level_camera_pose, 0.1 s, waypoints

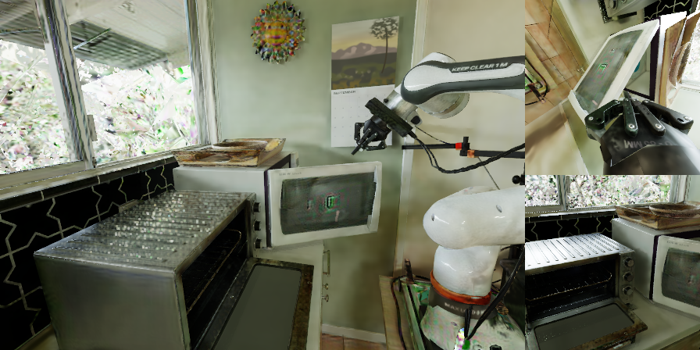R 318 123 843, -51 77 39, -60 -64 47, 0. Camera 476, -1 22 97, 100 4 0
R579531461449577539440436547000

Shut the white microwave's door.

R583538453452577543443436551000
